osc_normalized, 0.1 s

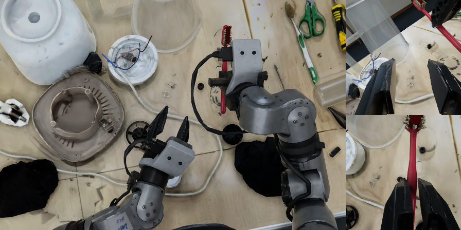R 344 -101 120, 60 12 -79, -5 -98 -19, 10. L 276 3 140, 88 -44 -20, -48 -80 -36, 35. Camera 113 30 964, 20 -3 -98, -14 -99 0

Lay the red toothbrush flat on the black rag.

[0.005, -0.008, 0.019, 0.007, -0.019, -0.051, 1.00, 0.003, -0.010, -0.003, -0.004, -0.013, 0.008, 0.12]
